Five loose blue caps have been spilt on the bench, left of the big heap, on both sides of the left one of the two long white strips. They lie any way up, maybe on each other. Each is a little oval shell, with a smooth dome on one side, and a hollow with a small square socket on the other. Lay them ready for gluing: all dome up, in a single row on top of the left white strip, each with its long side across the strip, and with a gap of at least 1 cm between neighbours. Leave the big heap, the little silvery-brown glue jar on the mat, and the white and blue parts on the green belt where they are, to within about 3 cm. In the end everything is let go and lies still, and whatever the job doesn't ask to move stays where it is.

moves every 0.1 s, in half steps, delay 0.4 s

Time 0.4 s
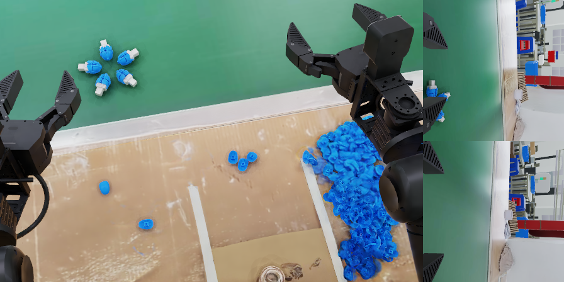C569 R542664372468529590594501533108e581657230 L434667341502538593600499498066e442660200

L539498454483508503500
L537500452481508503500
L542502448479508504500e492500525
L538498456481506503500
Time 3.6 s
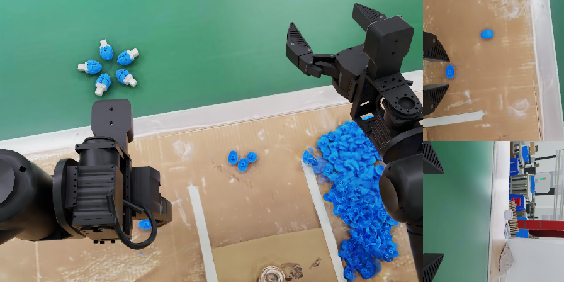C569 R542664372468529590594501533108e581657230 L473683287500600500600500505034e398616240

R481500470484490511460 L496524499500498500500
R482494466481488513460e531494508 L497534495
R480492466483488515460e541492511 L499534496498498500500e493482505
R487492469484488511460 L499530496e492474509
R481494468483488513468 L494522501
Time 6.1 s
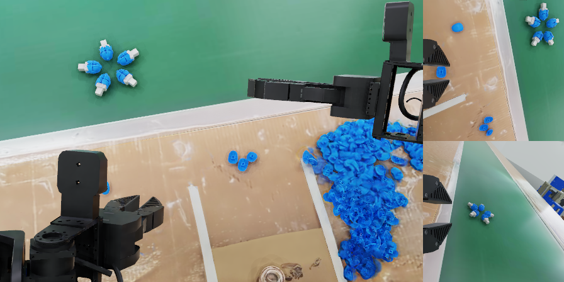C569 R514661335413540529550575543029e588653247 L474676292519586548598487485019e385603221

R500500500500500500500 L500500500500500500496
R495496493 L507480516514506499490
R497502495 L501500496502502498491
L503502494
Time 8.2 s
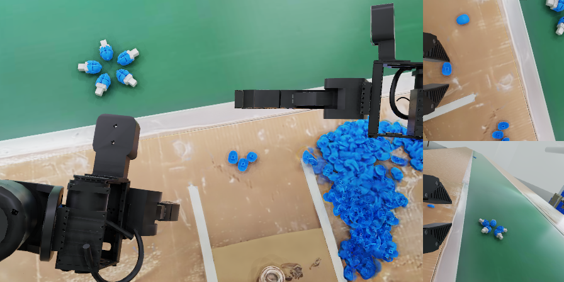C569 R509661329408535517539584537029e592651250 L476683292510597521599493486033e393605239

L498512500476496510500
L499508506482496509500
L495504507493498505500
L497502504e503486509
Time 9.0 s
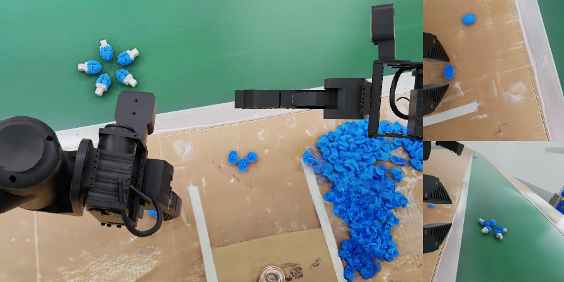C569 R509661329408535517539584537029e592651250 L476687292501600499600499490033e401605251

L502508500500506500500
L502514502500512500500
L500516502500510500500
L500514502
L500514500e503490507
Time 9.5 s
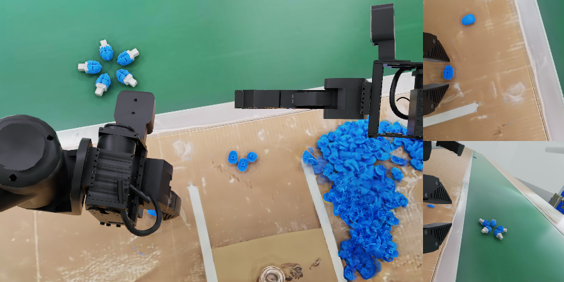C569 R509661329408535517539584537029e592651250 L476688292500600499599500489033e401604251

L500516498e503490507
L498512502
L500510500
L500506500
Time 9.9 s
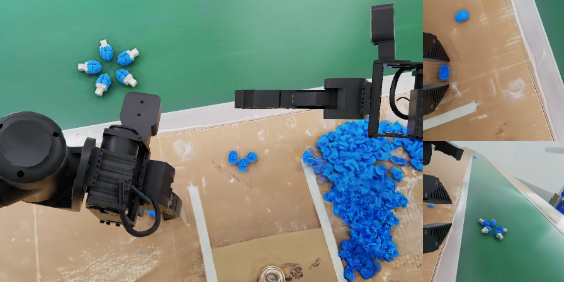C569 R509661329408535517539584537029e592651250 L476690292501600499599499484033e402604252

hold
hold
hold
hold
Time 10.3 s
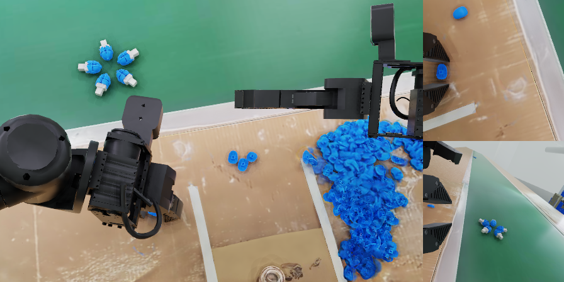C569 R509661329408535517539584537029e592651250 L476693292500600500599500484033e403604253

L500500500500500500483
L500500502500500500483
L500500502500500500487
L500500502500500500494
L500500500500500500494
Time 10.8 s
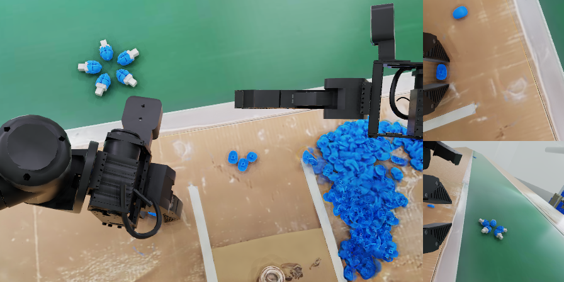C569 R509661329408535517539584537029e592651250 L476693292500600499599500484030e403604253

L500500500500500500494
R495500491495496503500 L500488502509502495504
R493500484491494506500 L500476502516504493500
R493502483491494506500e532488506 L502466500524506488500
R493502484491494506500e542484505 L506462501531510485500
R493510481489492504500 L505462497533510486500
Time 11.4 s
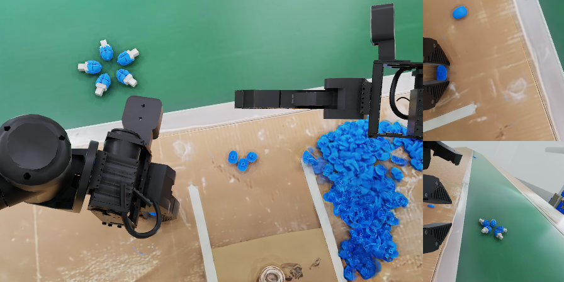C569 R509661329408535517538585537029e592651250 L476692293501600501599499483023e402603252

R489506480487492506500 L506462499533508484500
R488500486488492508500e526484513 L509464497531508483500
R488502488491494506500e532480514 L508464499533510486500
R488508488489492504500 L510466502533510486500
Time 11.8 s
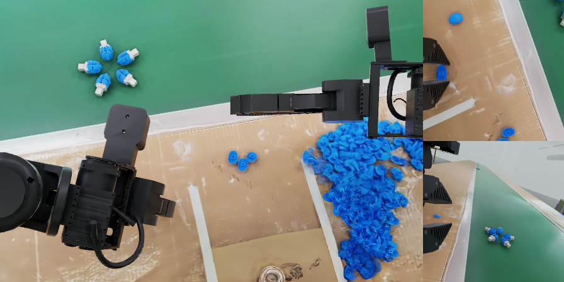C569 R507661325405530509531589532029e597649252 L476685294511597523597495477023e394602241

R482504487489492506500 L508466501531508485500
R483500493491494506500e515484521 L510468502531508485500
R481498493490492508500e519480522 L510470502531508485500
R485508491489492506500 L512472502531508485500
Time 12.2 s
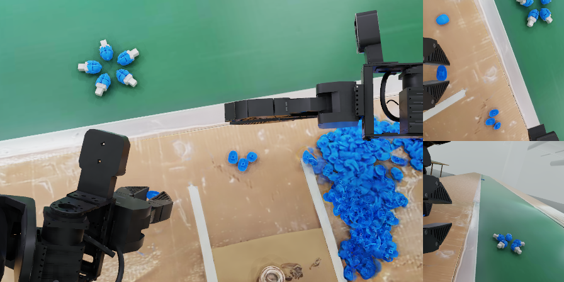C569 R504661322403525502525593527029e600646254 L477679296522588543595492469023e387602229

R481504493489492506500 L511474506531508485500
R481500493489492506500 L513478506529510485500
R481498495490494508500e504484525 L512482510529508485500
R481500495490494508500e506482525 L509486516529506485500
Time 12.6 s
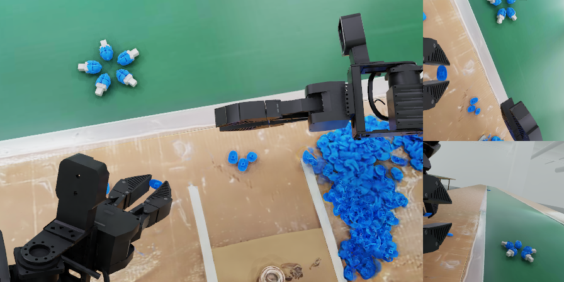C569 R500661320402519494517596520029e601643259 L479670299535569564591491460023e384601216

R483508493489492504500 L511488516529508485500
R481502495491492506500 L513492519529508487500
R482498497493494507500 L511496518524506488500
R488500498493496503500e503486519 L508502512518504491500
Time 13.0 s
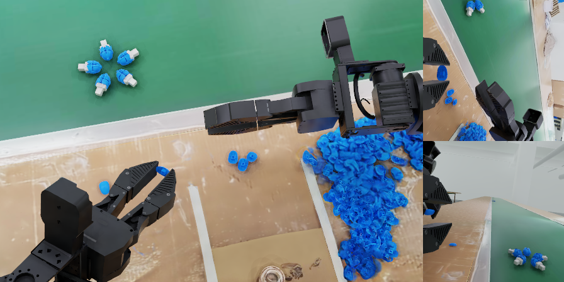C569 R496660318401512488510599513029e599642263 L482664302547547575587492451023e384603211

R489500496493496503500e507482519 L506502511517504493500
R491506496495496503500 L508500512520504491500
R489504496493496503500 L506502511520504491500e516540511
R492502499 L503506507511504496500e512528502
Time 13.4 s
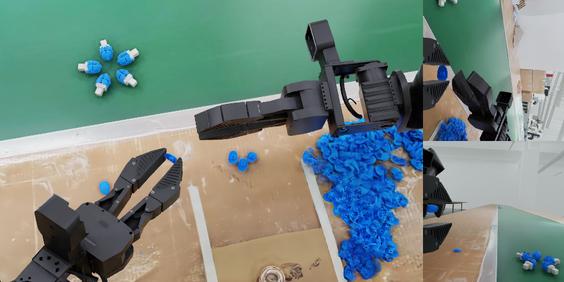C569 R493660317402506483505600507029e597640267 L485661306554527580584494446023e385609213

R490500498495496503500 L500502510516504493500
R489500496493494507500e492484525 L506494513526506488500
R489502496493494505500e496482524 L505506509520504491500
R496506499 L497508506507500497500
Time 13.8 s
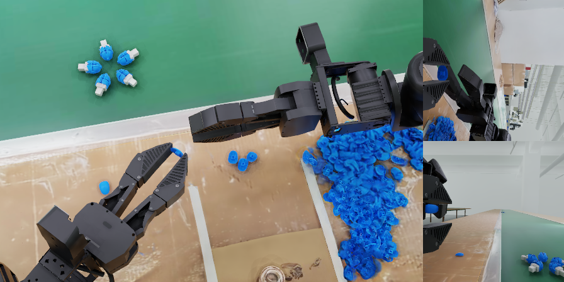C569 R491660316402504481503600504029e597638270 L487661307558515580581497442023e388615216

L497502504
hold
hold
hold
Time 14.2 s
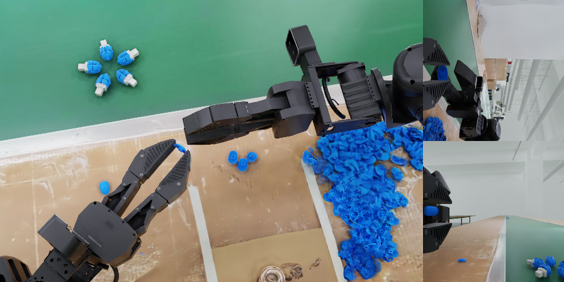C569 R489660315403499477499600499029e595636273 L488661309561501579579500439023e392621219

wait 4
R495496491
R491492480
R488492476
R489498480
R492500488
R495498493e513496498
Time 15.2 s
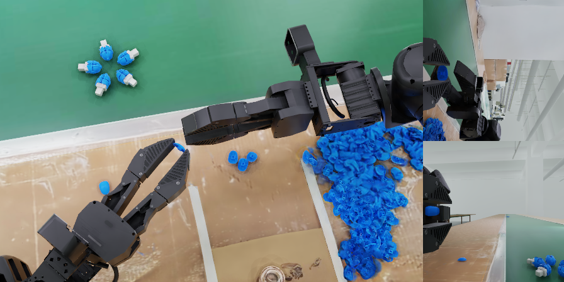C569 R488659314403500477500600500029e596636273 L488661309561500579579500439023e392622219

R497496495500500500480e514492502
R501500494502500500480
R498500498502500500485
R498500498500500500494
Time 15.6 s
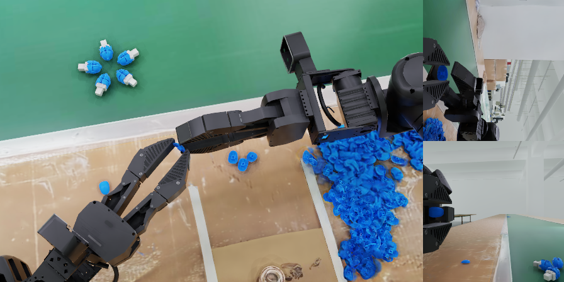C569 R487659312403499477499600499029e597638271 L488661309561500579579500439023e392622219

R498500498500500500494 L500500500500500500517
R498500498500500500494 L500500500500500500517
R500500498500498500504 L498500498500500500513
R502498500 L496500497500500500505
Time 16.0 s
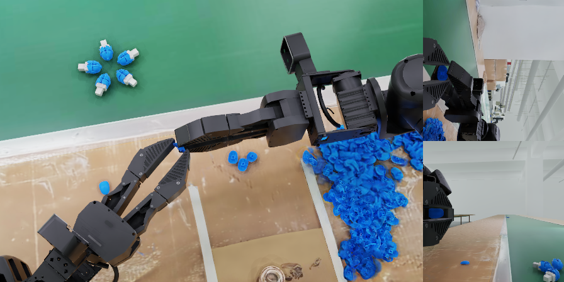C569 R487659312403500478500600500016e598637271 L488661309561500580580500439023e392622219

R508498512 L488500486
R515498521 L484500477
R513510496515494497500 L479512482492504513495
R508520465530488493500e529488497 L475520492484510524495
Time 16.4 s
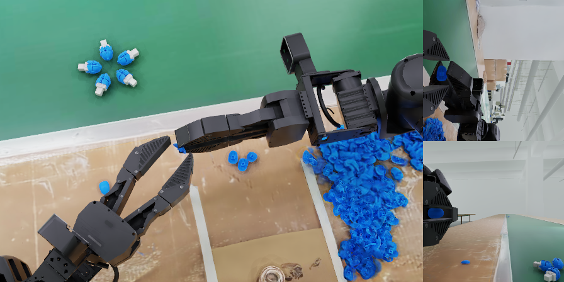C569 R487659312403500477500600500016e598636271 L488661309561500580580499439038e391621218

R507520448536484494500e534490490 L471512501483510527500
R508524445536484492500 L473508501483510525500
R506520444534484492500 L476506500483510525500
R508518445534484494500 L471506501483510527500
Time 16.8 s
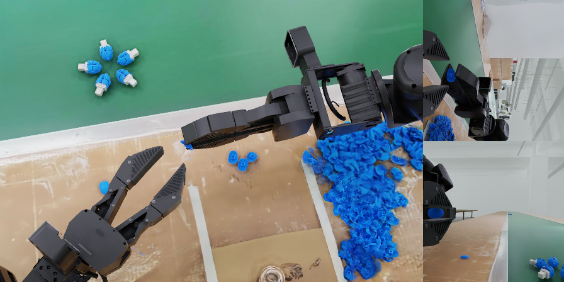C569 R489661312403504475502600507016e599635273 L484663306562508578578501438037e389617215

R508518445534484494500 L473504501485510526500
R508520443534484492500 L471504505485510526500
R506518442536482492500 L471506503483510527500
R508518445536482492500 L471502505485510528500
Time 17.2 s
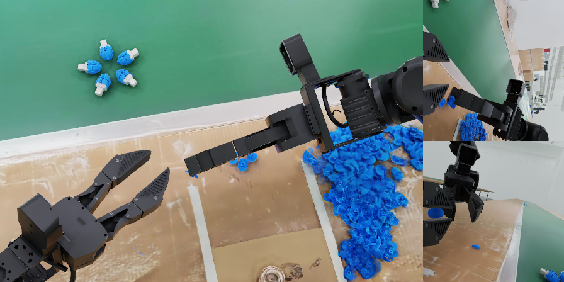C569 R491666302407517467505594534016e606633270 L479668305564532570572507431034e384606210

R508518445534484494500 L473502503485510526500
R508520443534484494500 L471504505483510525500
R508520441534482492500 L471504505483510525500
R506518442534482492500 L472504507485512526500
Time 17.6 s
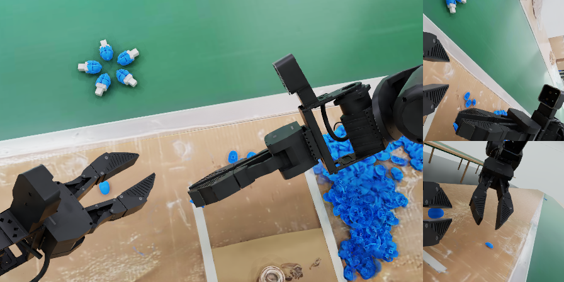C569 R493670291413534463505580560016e612631266 L472671304559556558564511424034e382599209

R506518444534484492500 L473506505485512528500
R508520443534484492500 L470508507483510527500
R508522443534484494500 L470508507483510527500
R508524445534482494500e513500482 L470510507483508527500
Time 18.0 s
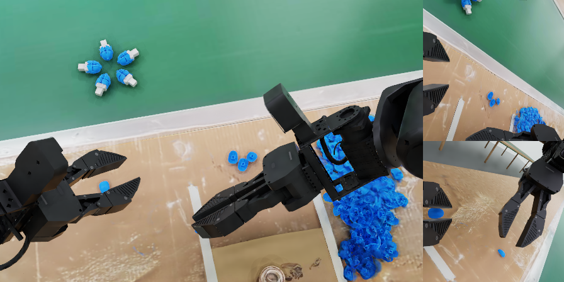C569 R494675281420548464501561579016e617629263 L466674303551574544556511418034e383597213

R507526446534482492500 L474514508483510525500e519508556
R504522452530484493500 L479514506486510524500e519510554
R502514466517490497500 L487510502491504515500
R502516476519490495500 L489512502489504514500
